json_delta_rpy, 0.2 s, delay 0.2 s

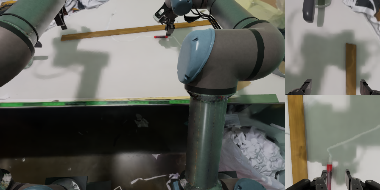R 784 -160 64, 0 0 -100, -100 -4 0, 37. L 750 346 167, 0 0 -100, 99 11 0, 88. Camera 76 10 778, 42 -3 -91, -3 -100 1

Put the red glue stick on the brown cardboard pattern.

{"right": {"position": {"x": 0.1, "y": -0.7, "z": 0.1}}}
